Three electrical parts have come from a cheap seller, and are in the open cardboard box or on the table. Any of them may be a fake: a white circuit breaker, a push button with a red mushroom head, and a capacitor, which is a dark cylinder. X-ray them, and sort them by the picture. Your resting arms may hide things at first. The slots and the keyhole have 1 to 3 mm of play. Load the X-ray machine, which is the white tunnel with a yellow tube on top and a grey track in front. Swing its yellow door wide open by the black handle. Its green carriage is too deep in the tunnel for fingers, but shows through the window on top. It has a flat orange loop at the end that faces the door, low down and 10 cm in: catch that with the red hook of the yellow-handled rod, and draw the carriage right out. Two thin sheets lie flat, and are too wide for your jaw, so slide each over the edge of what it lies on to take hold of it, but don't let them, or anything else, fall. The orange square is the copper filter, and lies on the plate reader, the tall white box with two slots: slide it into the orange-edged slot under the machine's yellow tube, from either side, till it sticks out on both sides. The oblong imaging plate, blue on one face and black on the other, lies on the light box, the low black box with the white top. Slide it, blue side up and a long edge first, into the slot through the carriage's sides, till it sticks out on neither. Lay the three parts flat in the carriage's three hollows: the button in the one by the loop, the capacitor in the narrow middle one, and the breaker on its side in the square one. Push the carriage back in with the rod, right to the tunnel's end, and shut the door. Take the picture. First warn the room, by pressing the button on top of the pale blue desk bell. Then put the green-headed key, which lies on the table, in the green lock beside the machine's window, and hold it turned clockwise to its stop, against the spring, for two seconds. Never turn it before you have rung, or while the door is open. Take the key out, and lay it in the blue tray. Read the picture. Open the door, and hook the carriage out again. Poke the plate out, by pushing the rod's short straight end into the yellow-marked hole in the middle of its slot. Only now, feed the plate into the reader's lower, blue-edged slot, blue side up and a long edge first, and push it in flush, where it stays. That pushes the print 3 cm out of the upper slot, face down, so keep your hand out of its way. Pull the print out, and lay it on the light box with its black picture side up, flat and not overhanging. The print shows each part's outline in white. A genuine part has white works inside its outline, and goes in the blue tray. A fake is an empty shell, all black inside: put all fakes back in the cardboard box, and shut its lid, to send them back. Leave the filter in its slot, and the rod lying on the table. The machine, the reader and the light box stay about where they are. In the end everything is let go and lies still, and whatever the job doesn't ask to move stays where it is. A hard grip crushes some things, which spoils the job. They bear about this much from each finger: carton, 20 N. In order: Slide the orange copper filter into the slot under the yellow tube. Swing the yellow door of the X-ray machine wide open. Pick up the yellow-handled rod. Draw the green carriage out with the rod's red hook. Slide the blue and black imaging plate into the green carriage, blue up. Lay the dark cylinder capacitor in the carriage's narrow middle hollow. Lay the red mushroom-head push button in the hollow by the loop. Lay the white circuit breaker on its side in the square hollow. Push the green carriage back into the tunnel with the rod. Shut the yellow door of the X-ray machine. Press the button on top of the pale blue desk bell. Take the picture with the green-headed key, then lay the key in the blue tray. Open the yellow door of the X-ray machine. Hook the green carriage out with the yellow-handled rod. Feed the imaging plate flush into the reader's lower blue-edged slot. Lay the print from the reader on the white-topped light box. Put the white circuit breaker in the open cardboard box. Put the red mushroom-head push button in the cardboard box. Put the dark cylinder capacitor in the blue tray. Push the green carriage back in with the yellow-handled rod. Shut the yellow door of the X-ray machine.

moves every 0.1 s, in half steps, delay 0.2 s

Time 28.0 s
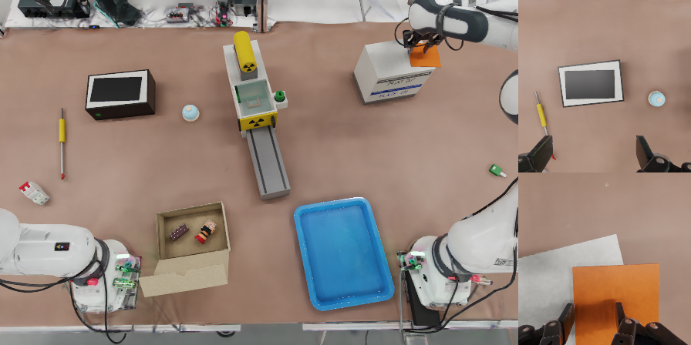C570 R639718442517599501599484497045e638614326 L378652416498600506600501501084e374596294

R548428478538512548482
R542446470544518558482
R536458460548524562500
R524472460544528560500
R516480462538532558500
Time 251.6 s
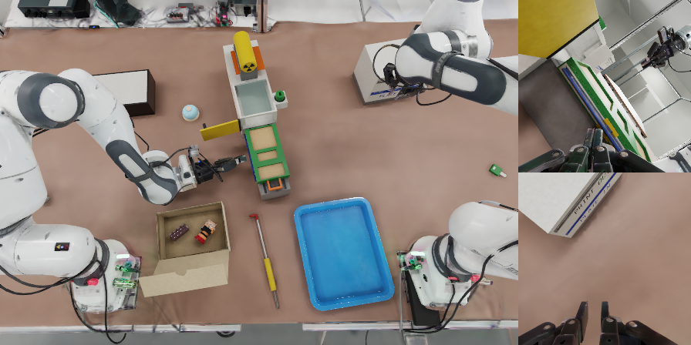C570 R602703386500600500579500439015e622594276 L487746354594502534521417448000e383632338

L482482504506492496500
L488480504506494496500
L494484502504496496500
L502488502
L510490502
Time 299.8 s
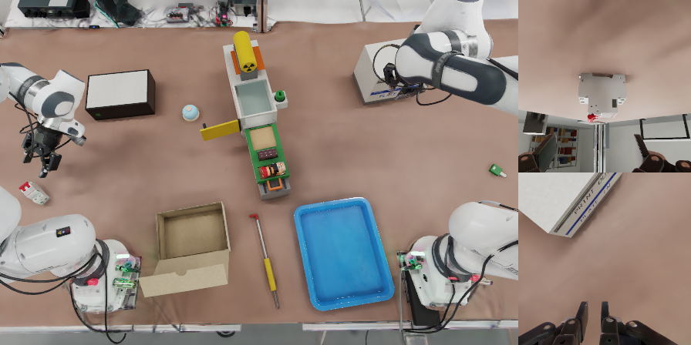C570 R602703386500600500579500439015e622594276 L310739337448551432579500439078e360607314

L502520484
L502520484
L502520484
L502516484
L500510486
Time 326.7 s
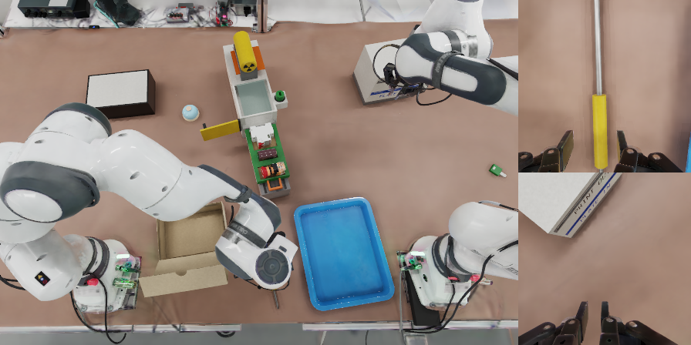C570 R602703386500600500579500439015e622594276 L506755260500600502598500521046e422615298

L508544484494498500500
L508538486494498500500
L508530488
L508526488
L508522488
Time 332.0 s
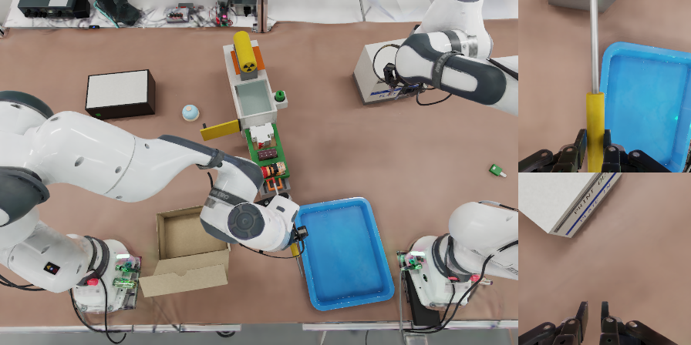C570 R602703386500600500579500439015e622594276 L523729281534594504591466525018e406603294

L522508488492506496490
L524506490494506496490
L522506494494506496490
L522506494494504496490
L522504496494504496490
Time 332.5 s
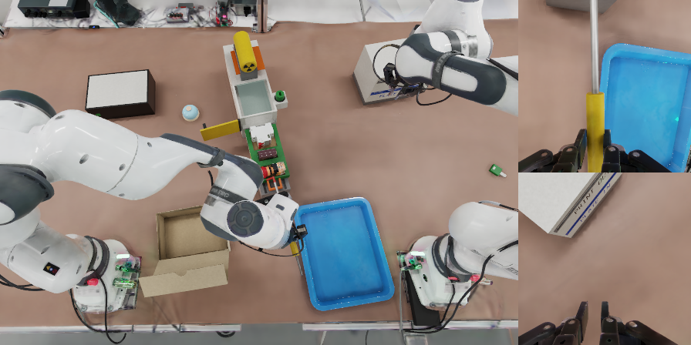C570 R602703386500600500579500439015e622594276 L523730281534594503591466524018e406604296

L520504498494502496490
L516502498
L510502498
L504498498
L500496500
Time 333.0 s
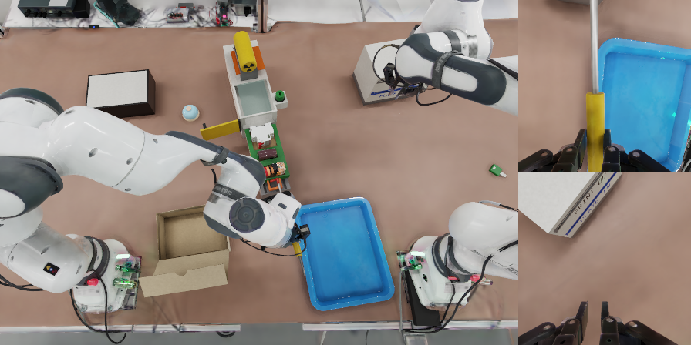C570 R602703386500600500579500439015e622594276 L526731280536593499591465524018e408606298

L496494500
L496494502
L496496502
L494496504
L494496504
L494496504
L494496504
L494498504
L494500504
L494506506500500500490
L494514506498502500490
L494522506496502500490
L494528504494502500490
L496534500494502500490
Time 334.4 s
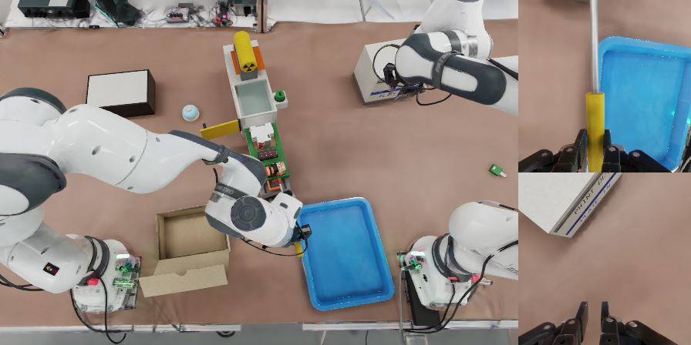C570 R602703386500600500579500439015e622594276 L527731281536593499591465524018e408606299

L498538496494502500490
L502540490492502500490
L504540486492500500490
L504538484492498502490
L504534484492498502490
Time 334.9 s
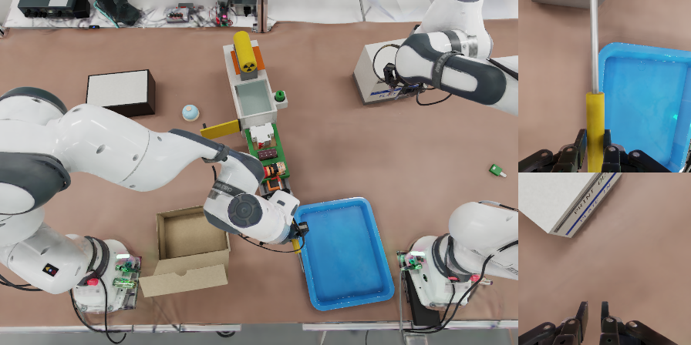C570 R602703386500600500579500439015e622594276 L526734283537593499591464522018e409607299

L506528484492498502490
L508522486492496500490
L508520486492496500490
L508520488492496500490
L506520490492496500490
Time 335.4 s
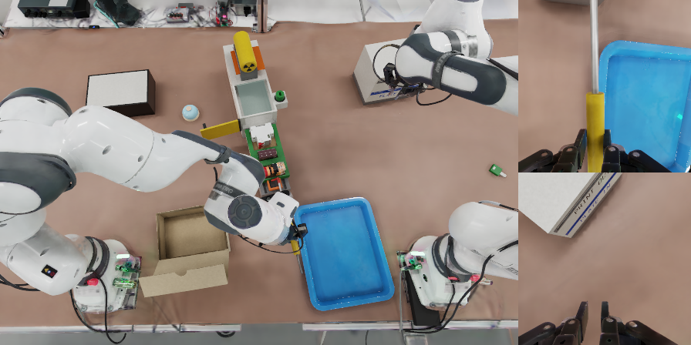C570 R602703386500600500579500439015e622594276 L525736282537593499591464522018e410608300

L506518494492498500490
L506514504494498500490
L506508514
L504502526
L500500534
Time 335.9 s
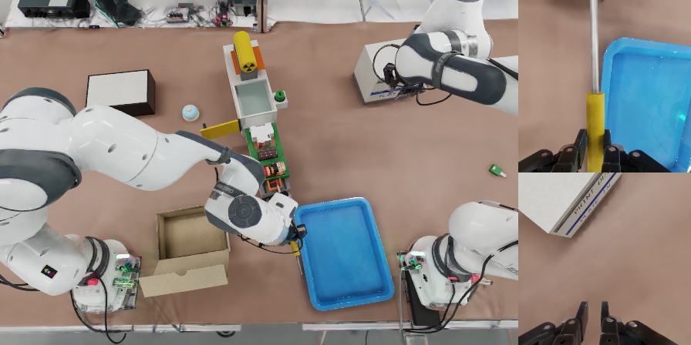C570 R602703386500600500579500439015e622594276 L525738282536593497591465524018e411609301

L494500550
L488502564
L482502584
L477502598
L473500604
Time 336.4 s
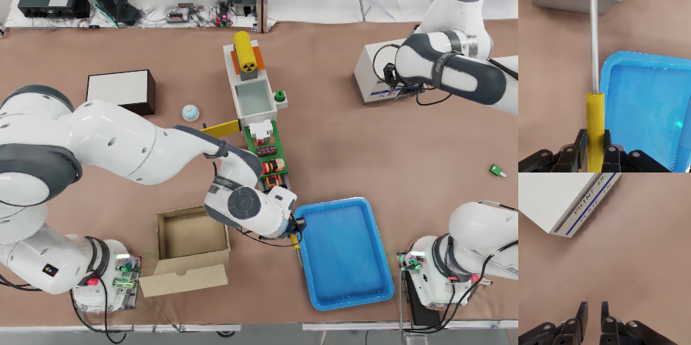C570 R602703386500600500579500439015e622594276 L524738289537593498590465525018e409610304

L471500604
L471500600
L471500596496504502490
L471500594496504504490
L473500594496502504490
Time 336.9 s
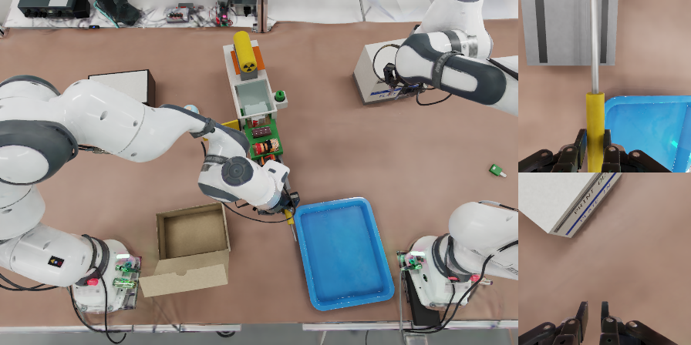C570 R602703386500600500579500439015e622594276 L521738308538593498590464525018e403611312

L473500596496502504490
L475500598496500504490
L475500600494500504490
L475498602494500504490
L475498602494500504490
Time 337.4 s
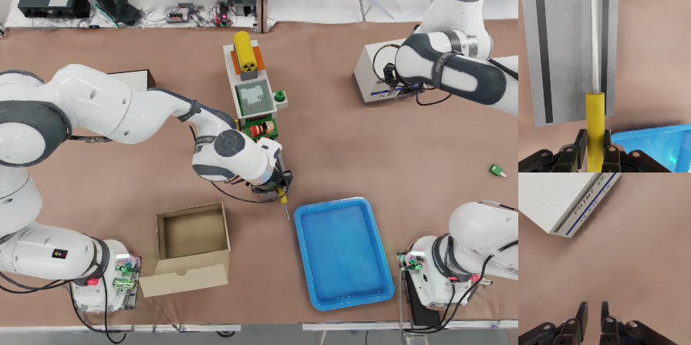C570 R602703386500600500579500439015e622594276 L516738325538593499590464524018e397614319

L475498600494500504490
L475498600494502502490
L475496598494502502490
L475496596494502502490
L477494594492500502490
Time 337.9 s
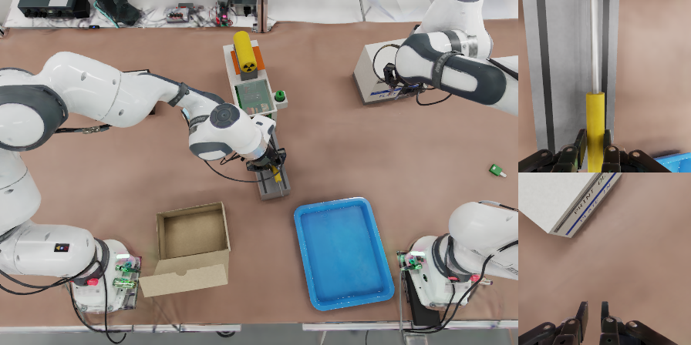C570 R602703386500600500579500439015e622594276 L512739344537593499590464523018e391618325

L480494582492500502490
L484494570492500500490
L486494554492502500490
L488494542492502500490
L490492532492502500490
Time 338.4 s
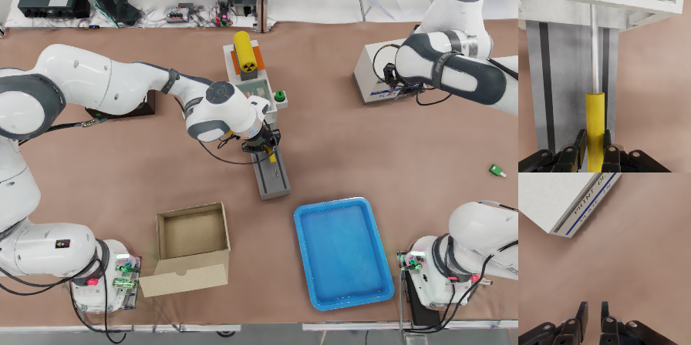C570 R602703386500600500579500439015e622594276 L509739359537593500590464524018e387621330

L492492528492502500490
L492492522492502500490
L494492518492502500490
L494492512492502500490
L494492510494502500490
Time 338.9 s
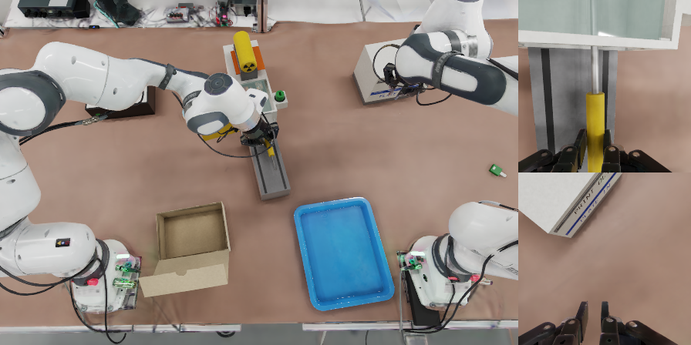C570 R602703386500600500579500439015e622594276 L508739363537593499590465524018e385623332

L494492510494502500490
L494492510494502500490
L494494510494502500490
L496496510
L496500510
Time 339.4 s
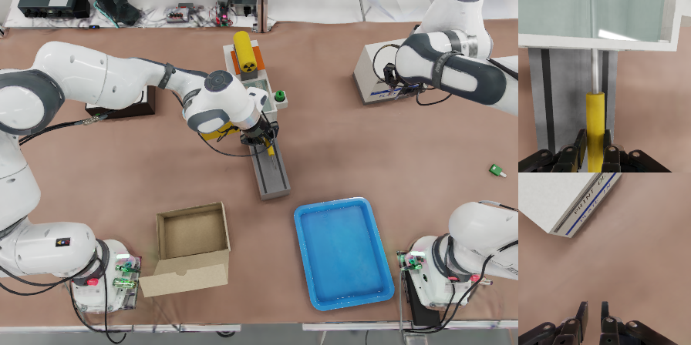C570 R602703386500600500579500439015e622594276 L508738363536593497591465524018e385624332

L498502510
L498502510
L496502510
L496502510
L496502510
